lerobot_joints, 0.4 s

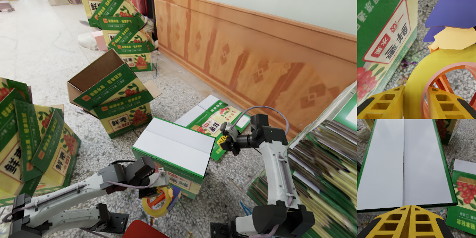R joints -5 88 95 -79 -49 -65, 314 -213 486, 28 73 -62, 93 -37 -2, 0. L joints -55 66 56 -51 13 18, 131 59 358, 10 -51 -85, -97 -23 2, 24. Camera -60 -41 1053, 66 4 -75, 8 -100 2
{"right_j1.pos": -5.5, "right_j2.pos": 87.5, "right_j3.pos": 95.2, "right_j4.pos": -79.2, "right_j5.pos": -48.6, "right_j6.pos": -64.6, "right_grip.pos": 0, "left_j1.pos": -55.1, "left_j2.pos": 66.1, "left_j3.pos": 56.3, "left_j4.pos": -51.1, "left_j5.pos": 12.8, "left_j6.pos": 18.3, "left_grip.pos": 25}

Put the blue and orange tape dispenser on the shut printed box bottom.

{"right_j1.pos": -5.5, "right_j2.pos": 87.5, "right_j3.pos": 95.2, "right_j4.pos": -79.2, "right_j5.pos": -48.6, "right_j6.pos": -64.6, "right_grip.pos": 0, "left_j1.pos": -50.4, "left_j2.pos": 71.7, "left_j3.pos": 84.9, "left_j4.pos": -71.7, "left_j5.pos": 9.1, "left_j6.pos": 13.6, "left_grip.pos": 0}
